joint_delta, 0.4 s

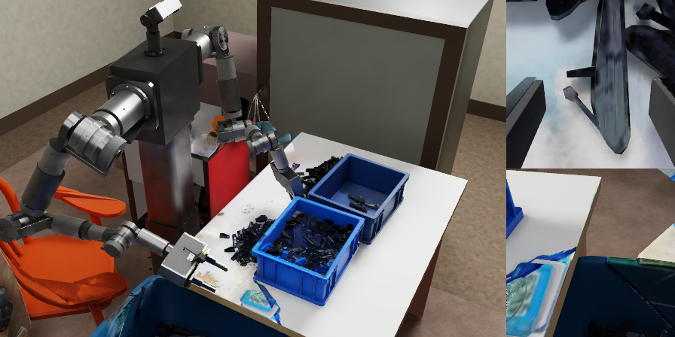R joints 62 -73 -76 -120 27 24 -7, 380 -422 154, 94 -1 -33, -1 -100 0, 80. L joints -103 -101 148 -95 14 110 -101, 445 168 32, 27 17 -95, 72 -69 8, 43. Camera 874 -1473 1332, -28 78 -56, 94 34 0

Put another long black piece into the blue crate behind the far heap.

R502500502497501505500500 L501504500511499485499457
